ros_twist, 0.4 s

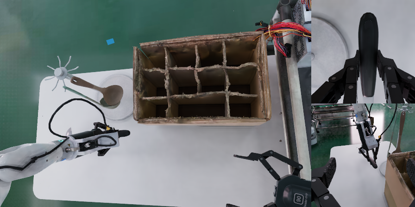R 352 -44 465, 15 98 -13, 99 -15 -2, 95. L 437 359 141, 20 -17 -96, -97 -15 -17, 23. Camera 431 -19 983, 15 25 -96, 5 -97 -25

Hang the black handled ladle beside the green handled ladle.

right_twist: {linear: {x: 0.000, y: 0.000, z: 0.000}, angular: {x: 0.00, y: 0.00, z: 0.00}}
right_gripper: {position: 0.095}
left_twist: {linear: {x: 0.040, y: 0.059, z: 0.129}, angular: {x: -0.50, y: -0.32, z: 0.40}}
left_gripper: {position: 0.000}
